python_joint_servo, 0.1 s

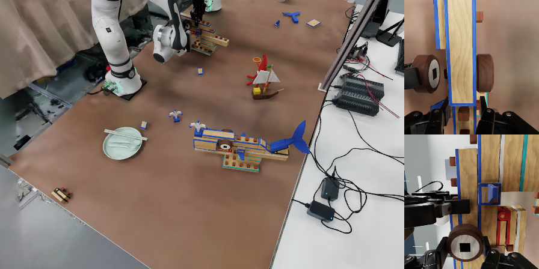R joints 55 16 2 -164 142 91 -91, 110 -40 164, -9 100 0, 0 0 -100, 51. L joints -19 10 -55 -129 11 135 102, 157 16 169, 0 -1 -100, 6 100 -1, 42. Camera 838 -1160 901, -28 50 -82, 88 48 -1
right.servo_j([0.956, 0.278, 0.034, -2.858, 2.484, 1.586, -1.580])
right.gripper.move(0.051)
left.servo_j([-0.326, 0.181, -0.966, -2.254, 0.198, 2.363, 1.786])
left.gripper.move(0.042)

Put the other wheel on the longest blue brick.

right.servo_j([0.965, 0.303, 0.041, -2.821, 2.491, 1.598, -1.577])
right.gripper.move(0.011)
